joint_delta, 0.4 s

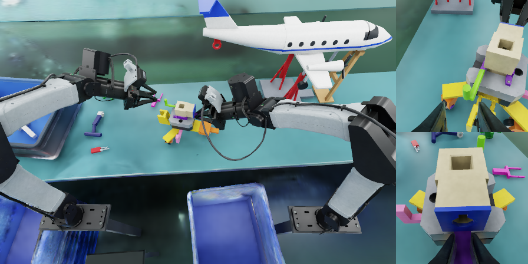R joints 43 106 66 5 -30 -19, 309 0 134, 18 85 -50, 98 -21 0, 13. L joints -17 96 67 -19 49 42, 358 157 178, 20 -86 -48, -98 -21 -3, 28. Camera -85 -3 714, 49 1 -87, 1 -100 -1

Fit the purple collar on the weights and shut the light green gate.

R497498500499502499487 L492504485510497493499
